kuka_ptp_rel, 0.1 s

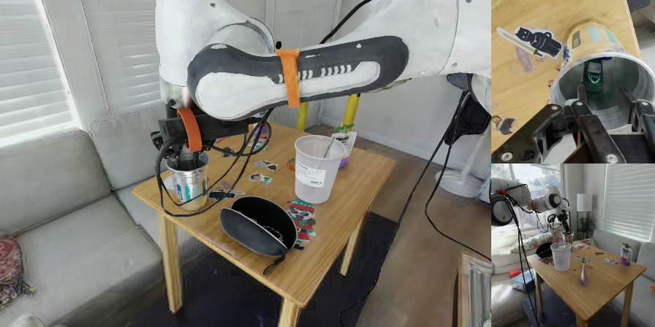R joints 23 33 -4 -67 -12 111 55, 740 222 117, 25 -14 -96, 51 86 1, 37. Camera 338 592 441, 47 -71 -53, -83 -56 1

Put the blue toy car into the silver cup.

PTP_REL {A1 0.01, A2 0.64, A3 0.11, A4 3.48, A5 0.08, A6 -2.82, A7 -0.46}
GRIP(36.9)
